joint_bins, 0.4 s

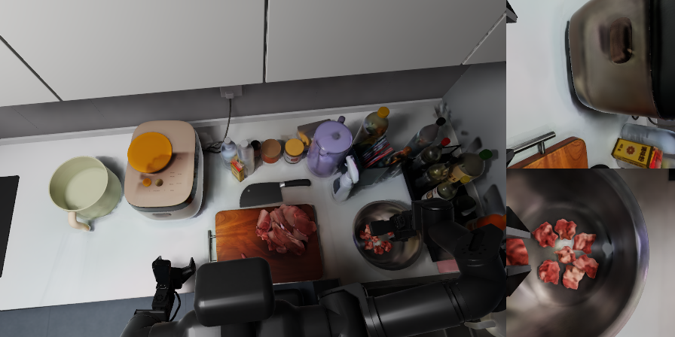R joints 18 -114 36 -102 -17 -5 33, 256 -552 133, -1 0 -100, 100 6 -1, 27. L joints 58 9 3 -142 4 27 -3, 256 229 110, 81 -12 -57, -15 -99 -1, 107. Camera 65 -45 1342, 38 -3 -93, -10 -99 -1

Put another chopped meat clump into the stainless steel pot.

146 166 102 162 129 141 144 60 128 128 128 128 128 128 128 255
